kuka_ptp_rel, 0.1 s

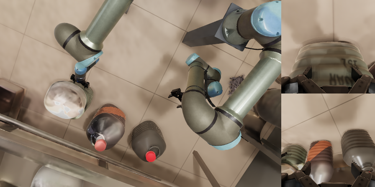R joints 256 -6 127 -255 -99 9, -479 -282 458, -62 30 -72, -43 -90 0, 87. L joints 251 28 49 -203 -82 -11, -717 365 134, -59 4 -81, -8 -100 1, 87. Camera -314 85 1531, -18 -14 -97, 43 -90 5

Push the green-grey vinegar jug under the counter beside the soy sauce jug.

R: GRIP(87.6)
L: PTP_REL {A1 0.29, A2 -0.02, A3 -0.22, A4 0.12, A5 -0.62, A6 0.43}
